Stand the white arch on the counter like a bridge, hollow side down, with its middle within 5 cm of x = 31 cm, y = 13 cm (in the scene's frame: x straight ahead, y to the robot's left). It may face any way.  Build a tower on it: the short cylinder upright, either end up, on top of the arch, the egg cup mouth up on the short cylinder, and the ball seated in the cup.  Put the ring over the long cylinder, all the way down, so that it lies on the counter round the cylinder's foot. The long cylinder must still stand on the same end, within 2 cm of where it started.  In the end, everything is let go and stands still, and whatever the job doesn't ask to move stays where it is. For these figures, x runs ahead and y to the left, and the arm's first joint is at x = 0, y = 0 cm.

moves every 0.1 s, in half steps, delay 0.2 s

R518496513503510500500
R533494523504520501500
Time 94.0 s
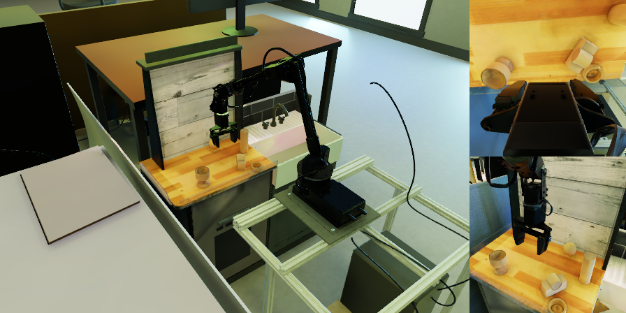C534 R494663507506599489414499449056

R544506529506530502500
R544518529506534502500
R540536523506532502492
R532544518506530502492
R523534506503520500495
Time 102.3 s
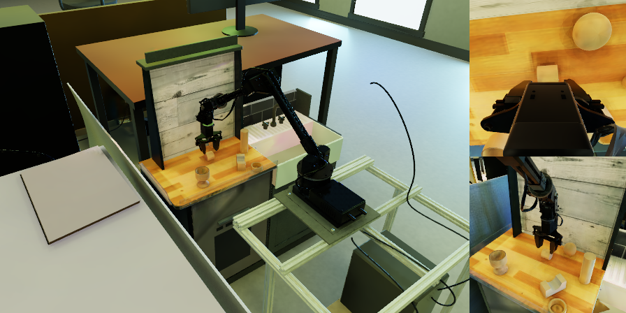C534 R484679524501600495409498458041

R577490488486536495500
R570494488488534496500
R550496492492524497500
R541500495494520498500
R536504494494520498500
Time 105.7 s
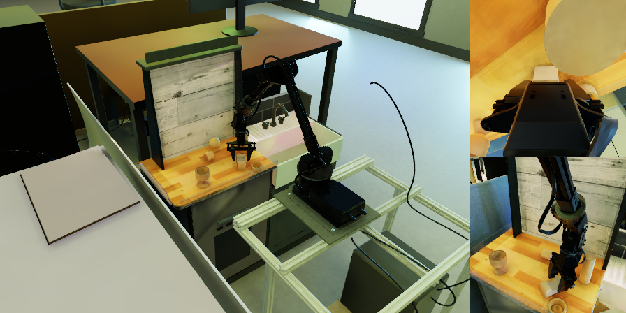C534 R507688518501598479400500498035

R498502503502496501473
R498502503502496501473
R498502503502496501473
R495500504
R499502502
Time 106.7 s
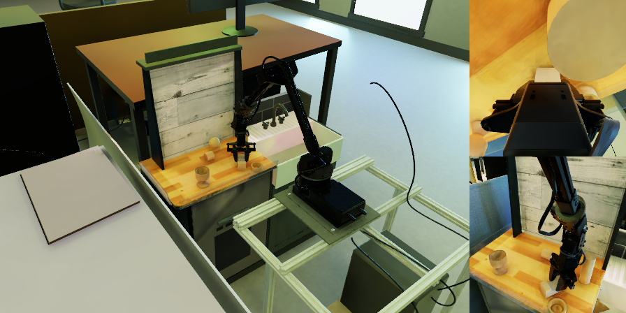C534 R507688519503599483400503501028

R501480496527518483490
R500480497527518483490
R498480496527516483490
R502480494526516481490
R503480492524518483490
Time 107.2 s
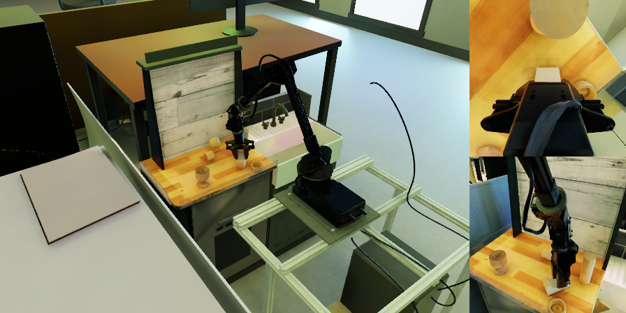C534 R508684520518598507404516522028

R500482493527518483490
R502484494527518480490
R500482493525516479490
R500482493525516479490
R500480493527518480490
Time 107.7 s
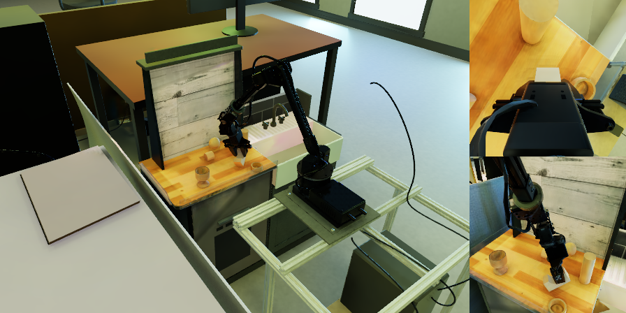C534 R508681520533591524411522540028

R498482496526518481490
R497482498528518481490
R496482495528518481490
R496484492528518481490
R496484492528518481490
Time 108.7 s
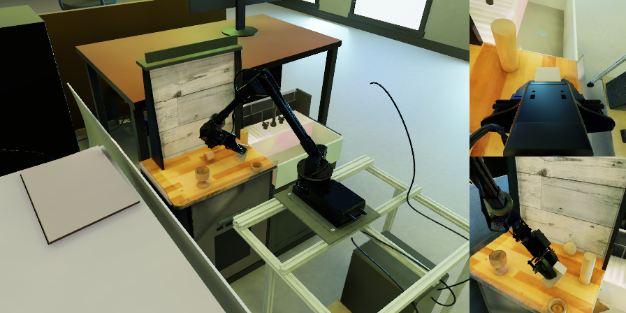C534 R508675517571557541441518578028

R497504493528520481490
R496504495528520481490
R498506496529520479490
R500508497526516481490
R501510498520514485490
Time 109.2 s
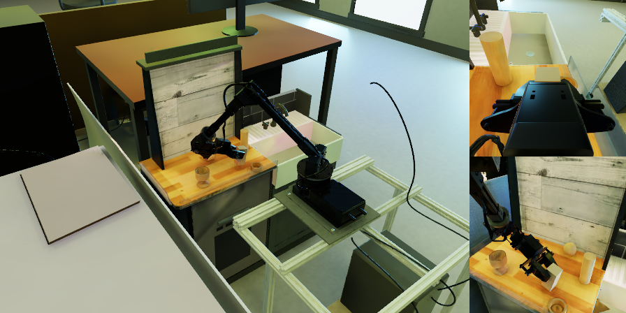C534 R508678515587532537459505591028

R500506500518512488490
R499506502512506494490
R499506502507502497490
R499504502
R499502502
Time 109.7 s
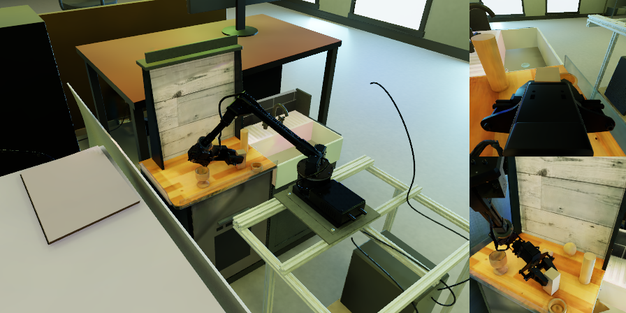C534 R508680515591524534465500594028

hold
hold
hold
hold
hold
hold
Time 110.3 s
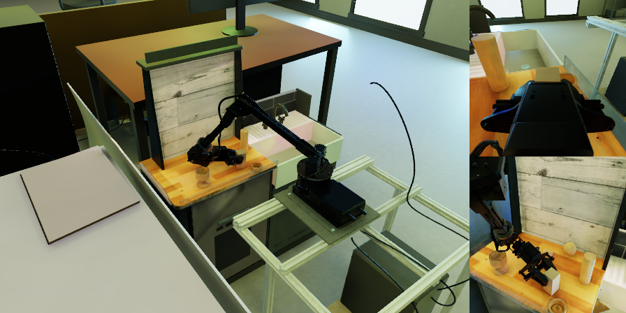C534 R508680515591522534465499594028

R500500500500500500515
R500500500500500500515
R499496502500500500512
R499494502
R500492500495500514500
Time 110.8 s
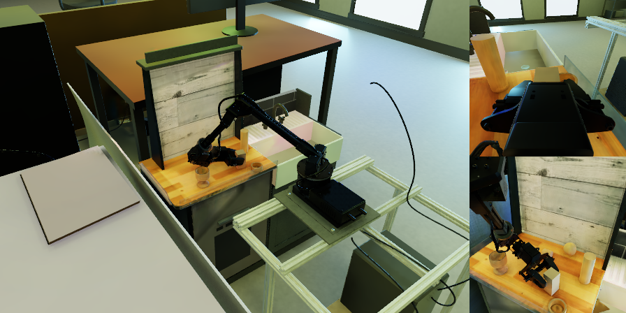C534 R508681515591522534465499594041

R500490497490498527500
R500486497487500535500
R501484498484502536500
R503488500484502536500
R503488500484502536500
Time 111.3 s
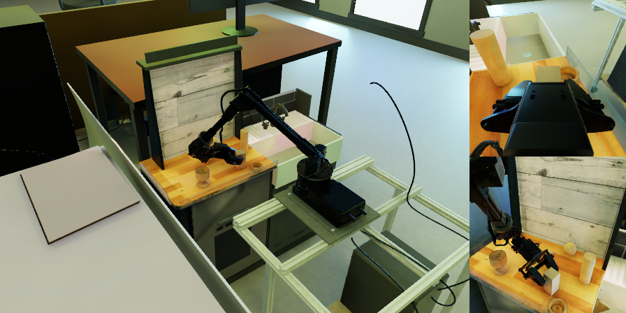C534 R506680515584543533464497593041

R503488500486500537500
R504488498486500537500
R504488498484500536500
R504488498484500536500
R504490498486502537500
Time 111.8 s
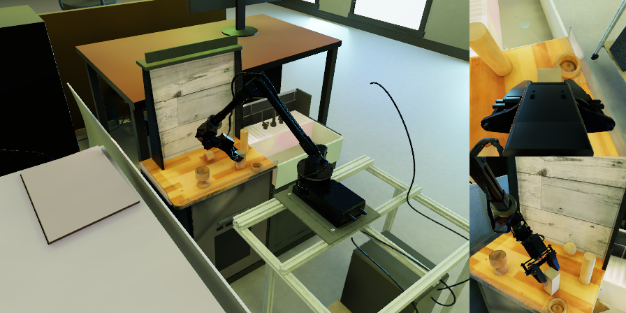C534 R506679515563574526464498593041

R506488499487502535500
R504488498486500534500
R506488499484500536500
R506490499486502537500
R507490500487504535500
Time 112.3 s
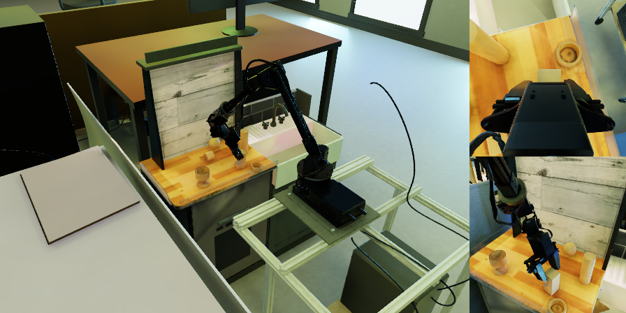C534 R505678515536592515464499593041

R509490501487502535500
R509490501487502535500
R509492501487502535500
R509496501489502536500
R510498503487504535500
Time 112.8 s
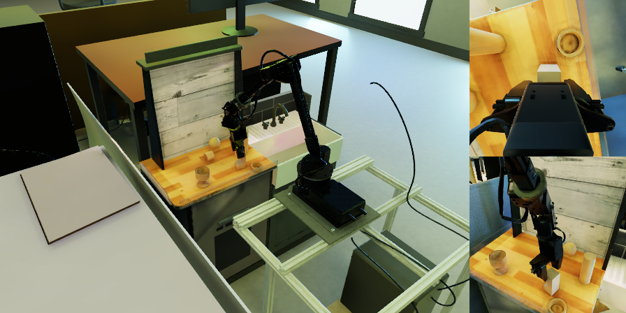C534 R505677515505600503464499593041

R512498501487504535500
R512502501487504535500
R513506499487504535500
R511508498487504535500
R512506496487504532500
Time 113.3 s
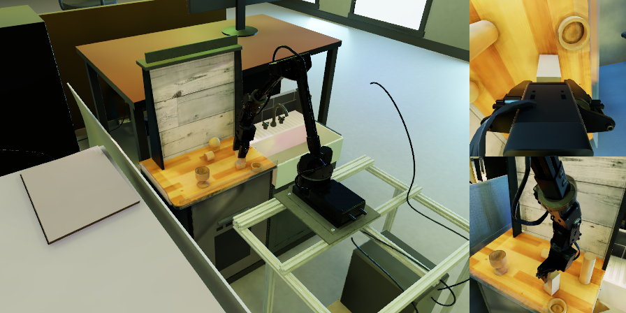C534 R505678515474596492464498593041

R511506495485504531500
R509508494484504533500
R507508493483502534500
R506506495481502533500
R507506497481502533500
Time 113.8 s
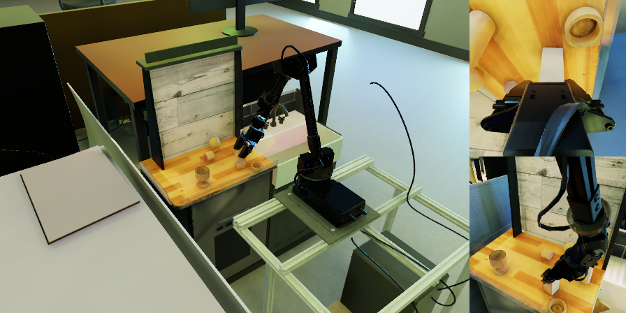C534 R505678515446583484465495593041

R505504503484504533500
R505508503487504532500
R502512504488502533500
R500512503492502519500
R503508502497502505500
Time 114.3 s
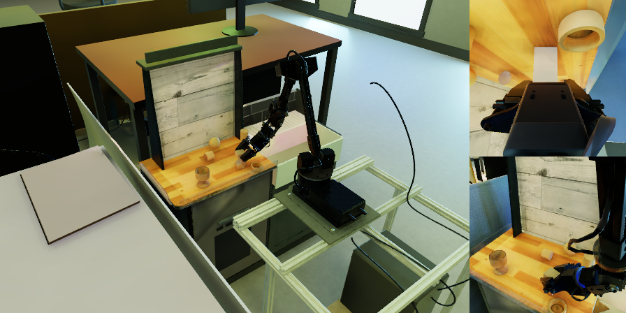C534 R506680514425560472465499594041

R499500502500500503460
R498498503500502503460
R499498502500502503473
R499498502502500501473
R500498503502500501473
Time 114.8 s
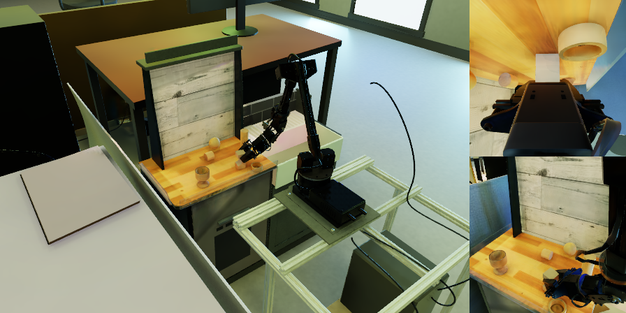C534 R506682514424558472466501594029

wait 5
R498484496506500492490
R495468487510498483490
R490472486514496473490
R483482483519492467490
R479492485518490464490
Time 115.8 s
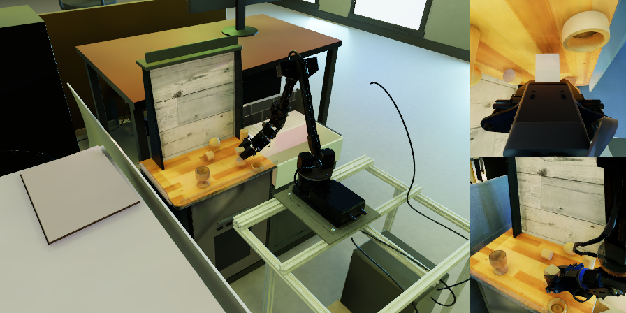C534 R506678515429566476467498594029

R477492488518490464490
R477494491519492467490
R477494491522492466490
R476494495523490467490
R473494493522490469490
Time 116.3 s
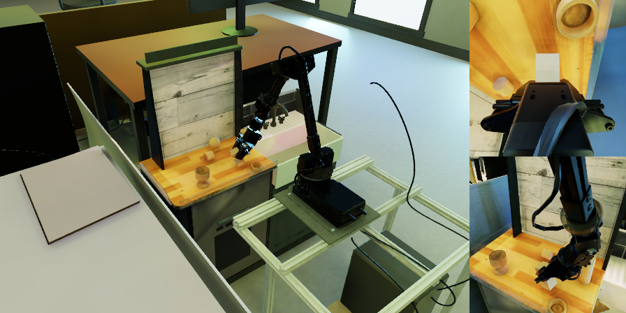C534 R503678512457589483461499592029

R477500491522490469490
R477502488523490467490
R475502490522490469490
R475500490521490471490
R478502489520490468490
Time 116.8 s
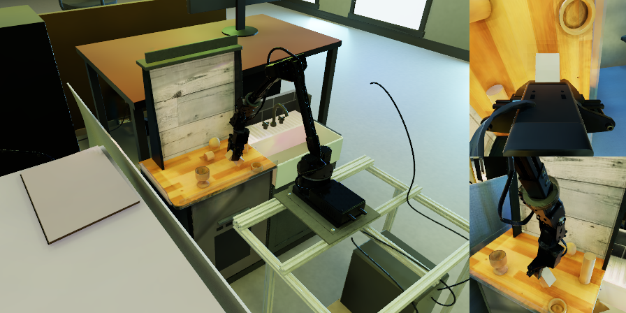C534 R499679511487599499455495589029

R479504488519490467490
R478510487517490466490
R478510487519490467490
R481512489519492467490
R482512487517492466490
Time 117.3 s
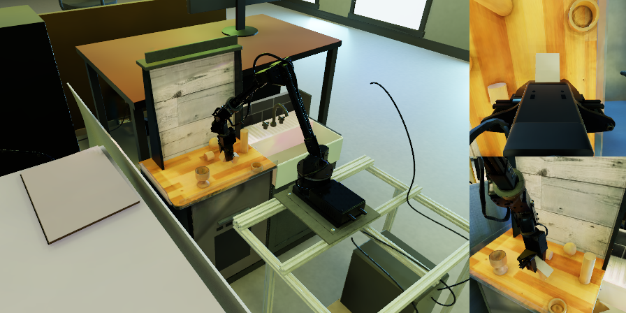C534 R495679510516597517449494586029

R483516490517490466490
R481520489519490467490
R485524490515494476490
R489524492506494487490
R492520497504496491490
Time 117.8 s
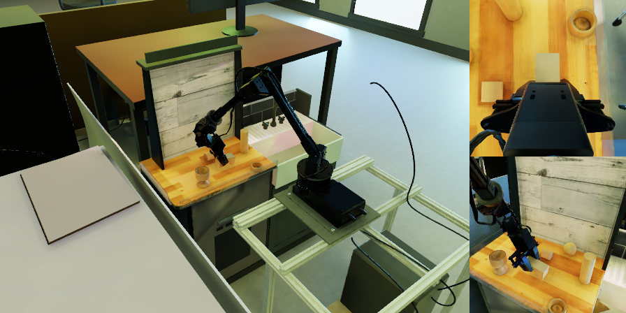C534 R491683508541586531443498582028

R494516498506498492490
R495512497505498496490
R495512497
R493512500
R493512500
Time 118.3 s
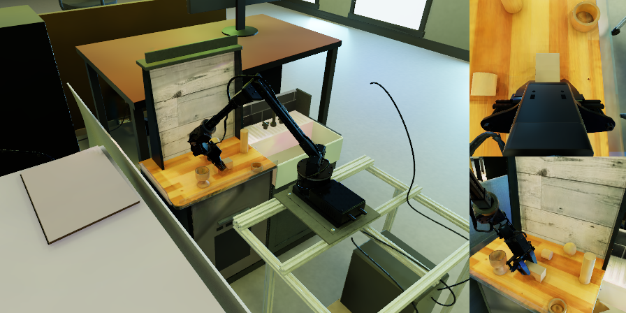C534 R491686508545583533443499582028

R494510501
R497504500
hold
hold
hold
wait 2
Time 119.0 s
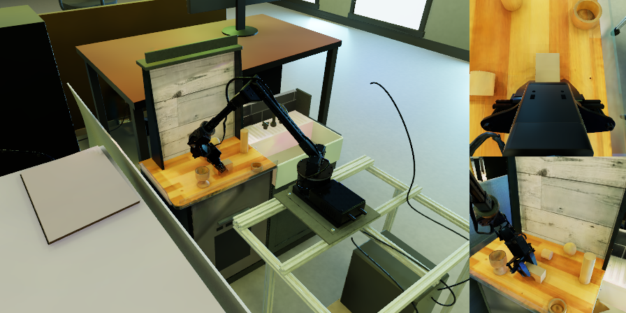C534 R491688508546582533443498582028

hold
hold
R500500500500500500515
R499498502498500499515
R499494502500500500513
R500492500
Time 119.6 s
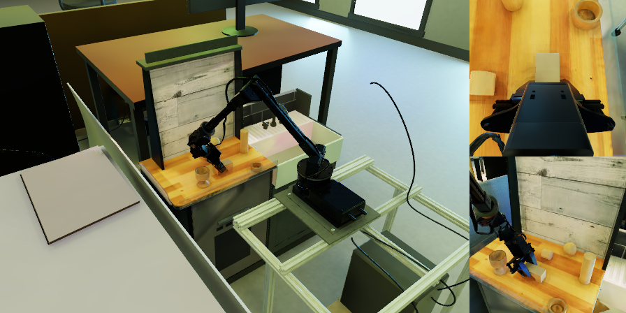C534 R491688508546582534443498582040

R499472502502500497500
R499450502502500494500
R489440522504502491500
R474434543509502491500
R466456554509502491500
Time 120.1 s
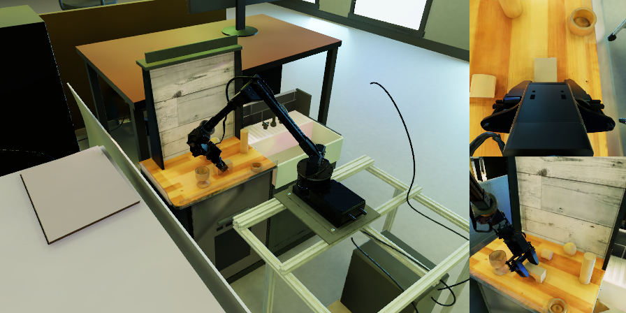C534 R489680510550579536443500582042

R469480557506502492500
R477494550505504493500
R485506538503504492500
R487508532502502494500
R490510525502502494500
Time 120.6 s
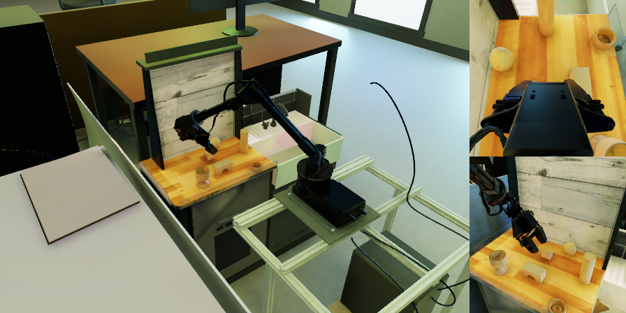C534 R482675521554574540443497582042

R495508521502502494500
R498504513
R500506510
R499508509
R501510508501502496500
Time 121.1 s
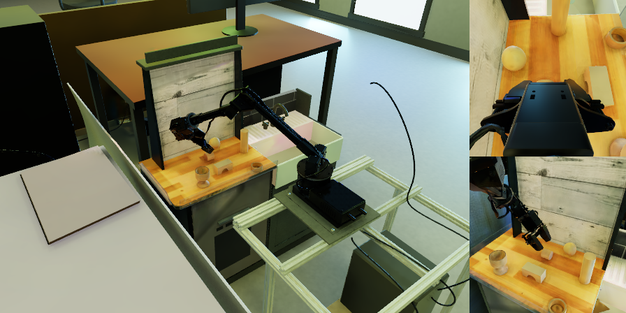C534 R479678524556573541443497582042

R501510508
R503508510
R503504507
R505498506
R505496503
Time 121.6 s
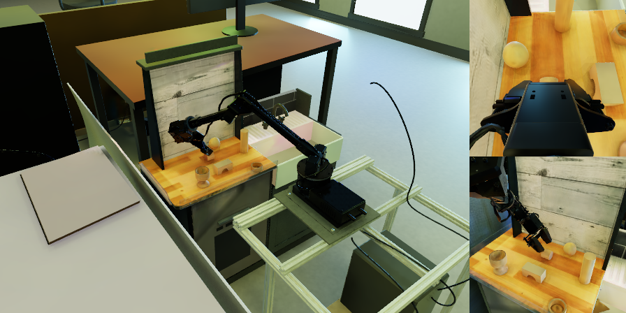C534 R478681526556572541444497582042

R505496503
R505496503
R505496503
R503496502
hold
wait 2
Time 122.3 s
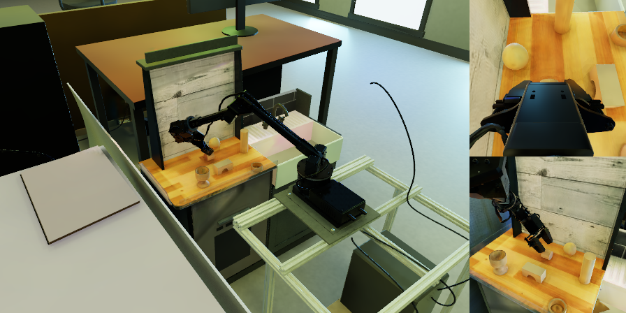C534 R479681526558571540444499583042

R500506500
R503512500
R502520501
R502526501
R500524500
R498522499
R497520500
R499520502
R496518499
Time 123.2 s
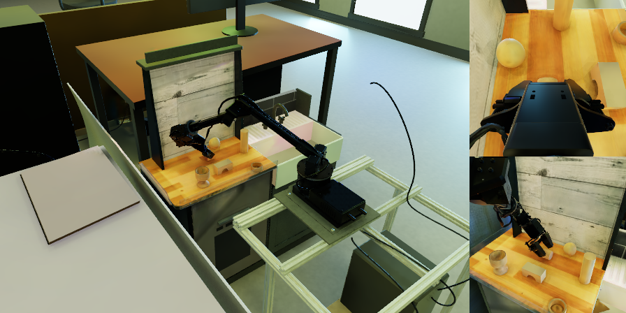C534 R480685526559570539444501583042

R496512502502500501460
R496508502502500504460
R497506500502500504473
R498506499500500503473
R500506500500500503473
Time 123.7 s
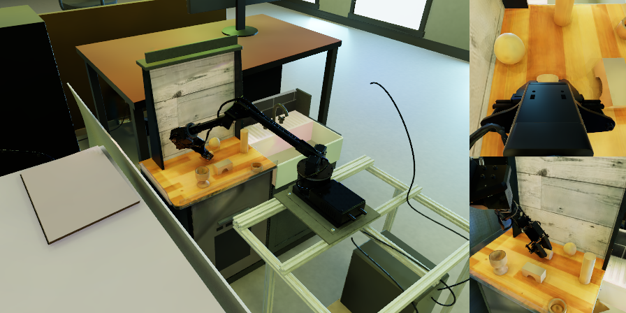C534 R479687526559570540444500583028

R498506499
R496504499
hold
hold
R500488500488494506490
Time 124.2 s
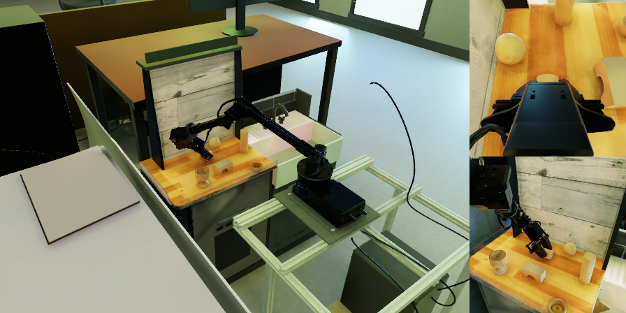C534 R479687526559570540444499583028

R498472499477486511490
R505468496469484512490
R505466496469484512490
R507466497470486515490
R508470496468484514490
R512472494469484512490
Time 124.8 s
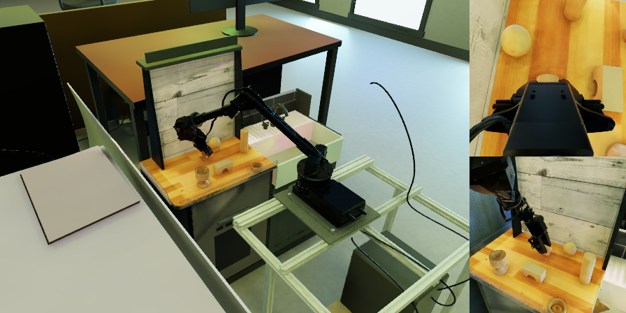C534 R478683525543586529432510572028

R513472492468484514490
R515474489468484514490
R516474492470486515490
R518476488468484514490
R518480486468484514490
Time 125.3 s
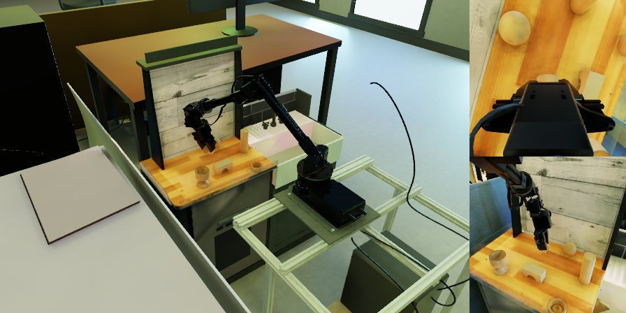C534 R480678523528596508419519556028

R520482482469484512490
R523484482468484514490
R523486482468484514490
R520486482469484512490
R521492481467482511490
